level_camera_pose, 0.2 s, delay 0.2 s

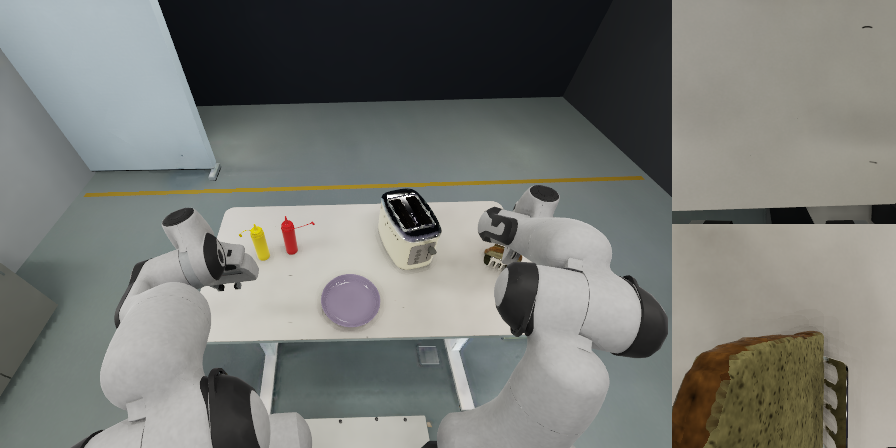R 565 841 663, 10 98 15, 44 -18 88, 78. L -315 764 471, 13 99 -1, 99 -13 4, 35. Camera 961, -1 74 68, 100 2 0
R641710416510598515544482588078 L421691368513599499599487504035

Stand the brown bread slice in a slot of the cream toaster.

R644709421508598515543483589078 L409684362506600499599495512036
